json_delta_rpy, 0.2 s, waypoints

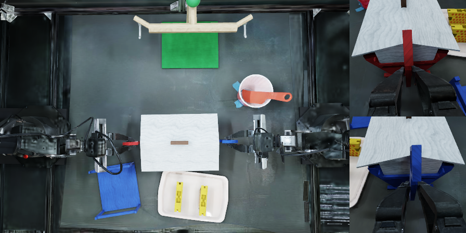R -16 -140 90, -1 89 -45, 100 1 0, 8. L -21 148 88, 1 -90 -44, -100 -1 0, 8. Camera 5 0 900, 7 2 -100, -1 -100 -2

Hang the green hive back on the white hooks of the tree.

{"right": {"grip": 0.00}, "left": {"rotation": {"roll": 0.0, "pitch": 0.1, "yaw": 0.1}, "grip": 0.00}}
